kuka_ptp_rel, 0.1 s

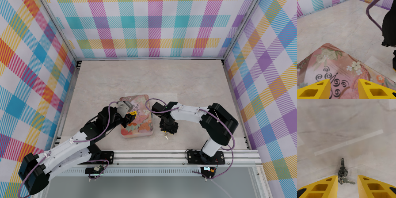R joints 53 95 54 -53 -3 72, 145 -106 33, -9 -4 -99, -34 -94 7, 23. L joints -44 43 22 -3 1 0, 211 96 179, 64 -65 -41, -71 -70 0, 31. Camera -167 -3 959, 50 1 -87, 0 -100 -1

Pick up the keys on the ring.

R: PTP_REL {A1 -0.01, A2 0.28, A3 -0.35, A4 0.67, A5 0.05, A6 0.07}
R: GRIP(21.6)
L: GRIP(31.1)
